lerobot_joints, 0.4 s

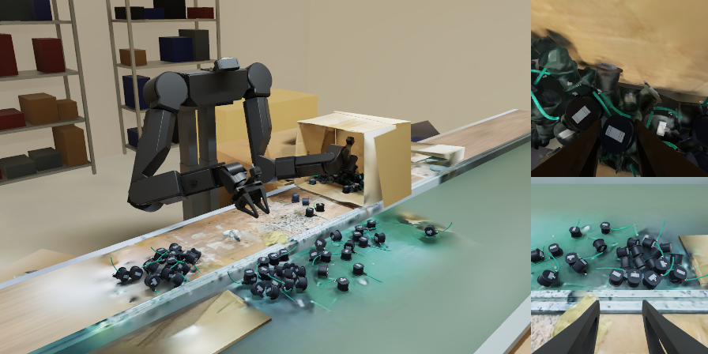R joints -19 25 44 -111 -15 -47 56, 466 -165 127, 85 0 -53, 0 -100 0, 42. L joints 23 8 33 87 -51 68 -73, 315 458 81, -18 75 -63, 97 23 0, 32. Camera 1408 -997 700, -70 63 -34, 67 74 0
{"right_j1.pos": -19.2, "right_j2.pos": 25.5, "right_j3.pos": 43.5, "right_j4.pos": -111.0, "right_j5.pos": -14.9, "right_j6.pos": -47.1, "right_j7.pos": 55.6, "right_grip.pos": 42, "left_j1.pos": 23.2, "left_j2.pos": 8.2, "left_j3.pos": 32.6, "left_j4.pos": 86.6, "left_j5.pos": -50.7, "left_j6.pos": 67.6, "left_j7.pos": -72.6, "left_grip.pos": 32}

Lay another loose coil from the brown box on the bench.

{"right_j1.pos": -19.2, "right_j2.pos": 25.5, "right_j3.pos": 43.5, "right_j4.pos": -111.0, "right_j5.pos": -14.9, "right_j6.pos": -47.1, "right_j7.pos": 55.6, "right_grip.pos": 42, "left_j1.pos": 20.6, "left_j2.pos": 8.6, "left_j3.pos": 30.4, "left_j4.pos": 95.1, "left_j5.pos": -51.3, "left_j6.pos": 57.3, "left_j7.pos": -76.8, "left_grip.pos": 27}
